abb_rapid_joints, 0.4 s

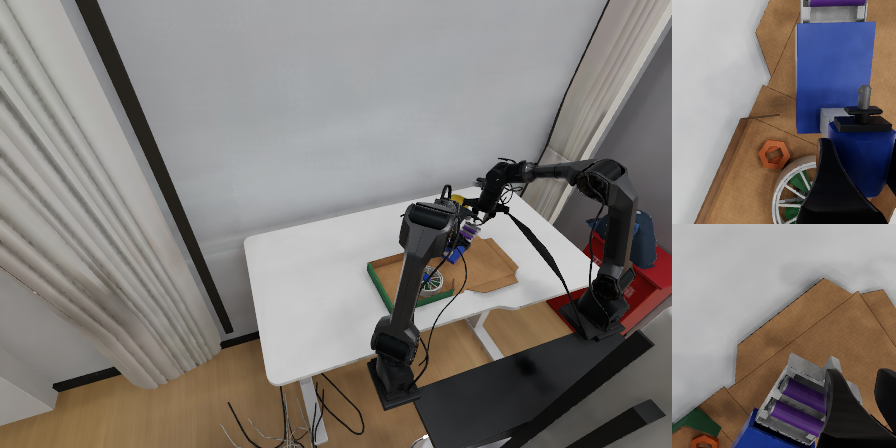R joints 18 112 -78 -11 52 61, 386 -191 148, 15 -11 -98, -57 -82 0, 24. L joints -45 112 -73 -9 31 25, 310 -27 148, 19 -37 -91, -88 -47 1, 34. Camera -323 530 961, 70 -20 -69, -28 -96 -1
T_ROB_R: MoveAbsJ [17.9,112.0,-77.6,-10.6,52.2,61.1], vmax, fine, tool0;
T_ROB_R: g_MoveTo 24.0;
T_ROB_L: MoveAbsJ [-44.6,112.5,-73.0,-9.2,31.0,24.8], vmax, fine, tool0;
T_ROB_L: g_MoveTo 33.7;

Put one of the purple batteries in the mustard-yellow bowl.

T_ROB_R: MoveAbsJ [26.7,103.4,-59.5,-27.7,33.3,42.7], vmax, fine, tool0;
T_ROB_R: g_MoveTo 19.7;
T_ROB_L: MoveAbsJ [-44.6,112.6,-73.0,-9.2,31.0,24.8], vmax, fine, tool0;
T_ROB_L: g_MoveTo 20.1;
